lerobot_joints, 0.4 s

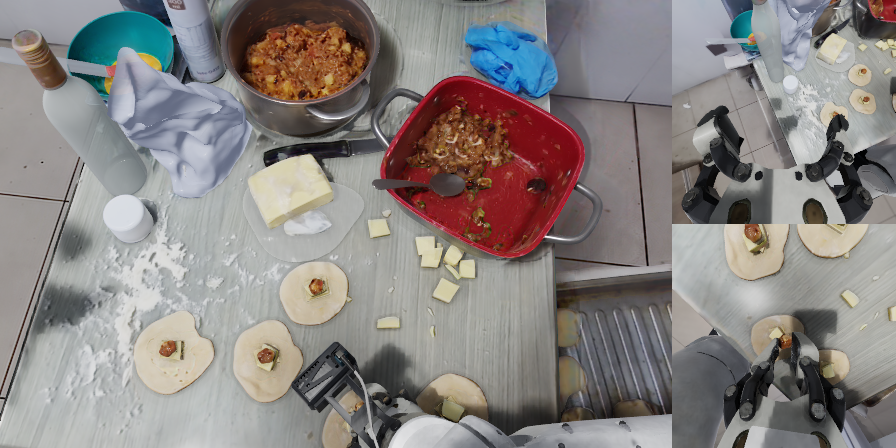R joints 11 -51 0 -140 -1 52 68, 261 -19 66, 30 34 -89, 78 -63 2, 17. L joints 113 -29 -162 -118 -8 -18 -80, 355 440 260, 75 -31 -58, -40 -92 -3, 120. Camera 189 8 815, 39 5 -92, 12 -99 0
{"right_j1.pos": 11.0, "right_j2.pos": -51.4, "right_j3.pos": 0.2, "right_j4.pos": -140.5, "right_j5.pos": -1.4, "right_j6.pos": 51.7, "right_j7.pos": 68.1, "right_grip.pos": 14, "left_j1.pos": 113.2, "left_j2.pos": -29.5, "left_j3.pos": -162.3, "left_j4.pos": -118.1, "left_j5.pos": -7.9, "left_j6.pos": -18.3, "left_j7.pos": -79.9, "left_grip.pos": 100}

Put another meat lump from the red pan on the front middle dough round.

{"right_j1.pos": 8.1, "right_j2.pos": -52.3, "right_j3.pos": -5.9, "right_j4.pos": -141.7, "right_j5.pos": -4.2, "right_j6.pos": 53.5, "right_j7.pos": 63.1, "right_grip.pos": 12, "left_j1.pos": 113.2, "left_j2.pos": -29.5, "left_j3.pos": -162.3, "left_j4.pos": -118.1, "left_j5.pos": -7.9, "left_j6.pos": -18.3, "left_j7.pos": -79.9, "left_grip.pos": 100}
